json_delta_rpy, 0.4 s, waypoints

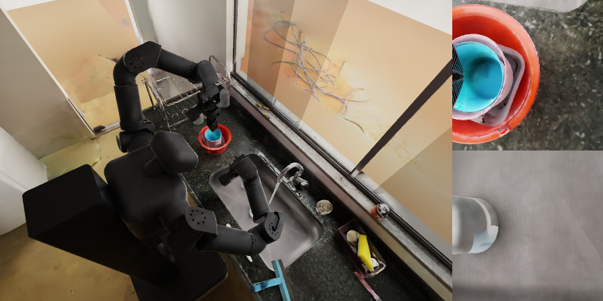R 423 -26 56, 26 -1 -97, 5 100 1, 85. L 369 229 287, 3 -1 -100, -18 98 -1, 0. Camera -12 -460 1181, 33 49 -81, 83 -56 0

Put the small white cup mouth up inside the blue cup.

{"right": {"position": {"x": 4.4, "y": -0.6, "z": -14.0}, "rotation": {"roll": 0.2, "pitch": 0.3, "yaw": 0.0}, "grip": 0.89}, "left": {"position": {"x": 0.8, "y": 0.2, "z": 0.1}, "rotation": {"roll": 0.3, "pitch": 0.2, "yaw": -0.3}}}
